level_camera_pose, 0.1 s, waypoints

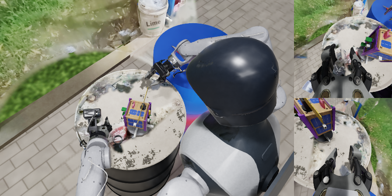R 12 1037 722, -77 45 -45, -58 -23 78, 37. L -203 1007 493, -10 47 88, 99 0 12, 41. Camera 1192, 0 86 52, 100 0 0
R503759431423545455442477578037 L449752373490547588599500512041

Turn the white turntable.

R501779416437537432426496567038 L449752373490547587599500512042
